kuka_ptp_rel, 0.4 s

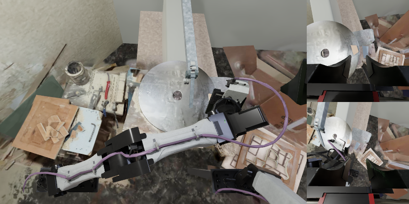R joints -19 69 91 -76 -22 -27, 246 -343 720, 63 17 -75, 26 -97 0, 54. L joints -73 145 128 -34 -44 -44, 273 -237 493, 79 -23 -56, -25 -97 5, 50. Camera 61 16 1135, 31 -1 -95, 1 -100 1

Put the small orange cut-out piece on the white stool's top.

L: PTP_REL {A1 -0.01, A2 -0.02, A3 -0.28, A4 0.74, A5 0.25, A6 0.47}
L: GRIP(51.1)
